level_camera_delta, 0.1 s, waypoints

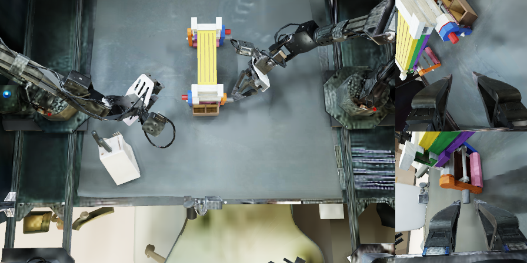R 107 977 297, -71 49 -50, -1 71 71, 22. L -122 909 286, 47 79 39, -52 61 -59, 35. Camera 1039, -1 98 18, 100 1 0

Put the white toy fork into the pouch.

R520480510501501501501 L480480490479511499501
